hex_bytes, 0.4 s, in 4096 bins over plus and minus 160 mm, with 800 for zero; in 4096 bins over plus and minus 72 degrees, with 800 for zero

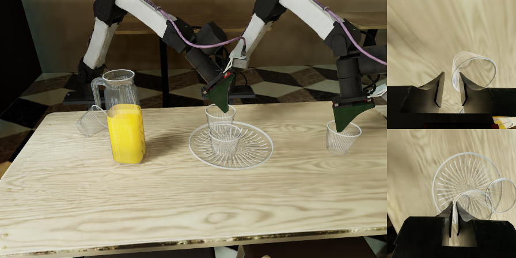R 98 402 777, 66 69 -30, -27 -15 -95, 6. L 438 440 730, 25 93 -28, -44 -15 -89, 33. Camera 500, 0 53 85, 100 0 0

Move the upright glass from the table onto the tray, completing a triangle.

7F47FB805800800800FFF8088028007FD804803FFF
